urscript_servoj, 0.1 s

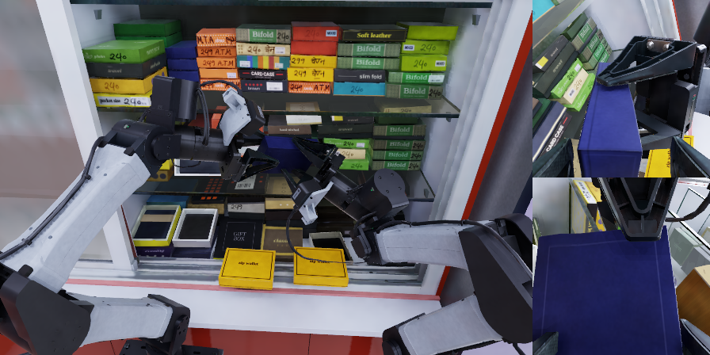R joints 30 63 26 70 -35 -74, 218 6 376, 30 84 45, -23 -40 89, 68. L joints -20 48 71 -43 39 37, 185 51 400, 47 -84 -26, -85 -35 -39, 59. Camera -383 -9 664, 87 9 -49, 11 -99 0
servoj([0.5202, 1.0920, 0.4542, 1.2274, -0.6145, -1.2848]) # right
rq_move(80) # right
servoj([-0.3539, 0.8366, 1.2447, -0.7570, 0.6746, 0.6435]) # left
rq_move(101) # left

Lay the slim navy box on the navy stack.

rq_move(183) # right
servoj([-0.3603, 0.8433, 1.2502, -0.7205, 0.6447, 0.6150]) # left
rq_move(99) # left
